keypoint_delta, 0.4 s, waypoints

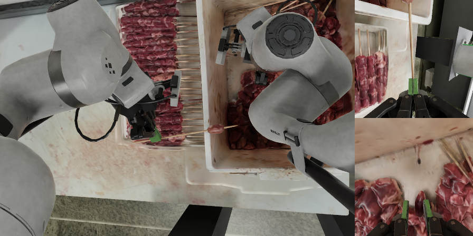R -10 824 87, -12 99 0, 17 2 99, 28. L -242 648 -97, 15 70 -69, 14 -71 -69, 3. Camera 859, -28 96 -8, 96 28 0

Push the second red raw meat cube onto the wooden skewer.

R494517505500501499499500509 L500500500500503504501497497
